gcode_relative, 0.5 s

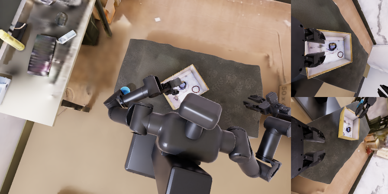R 325 -435 261, 35 44 -83, 78 -63 0, 34. L 309 53 163, 37 -46 -81, -77 -64 1, 36. Camera -11 201 1403, 15 4 -99, 26 -97 0

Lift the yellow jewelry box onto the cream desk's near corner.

T1 G91 G1 X0.0 Y0.0 Z0.0 A0.0 B0.0 C0.0 S34.5
T2 G91 G1 X75.7 Y34.1 Z-4.3 A-4.5 B-3.7 C5.1 S44.4
